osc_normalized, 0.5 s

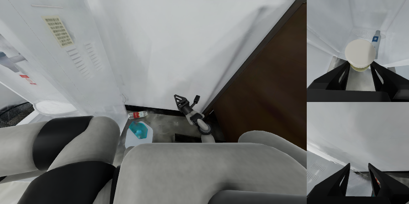R 488 -92 344, 87 47 13, 32 -34 -88, 49. L 306 485 167, 78 15 -61, 14 -99 -6, 53. Base. Camera 63 60 743, 70 1 -72, 0 -100 -1

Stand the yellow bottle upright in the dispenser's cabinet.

[0.000, 0.000, 0.000, 0.000, 0.000, 0.000, -0.09, 0.412, 0.193, 0.053, -0.054, -0.027, 0.211, 0.73, 0.000, 0.000, 0.000]
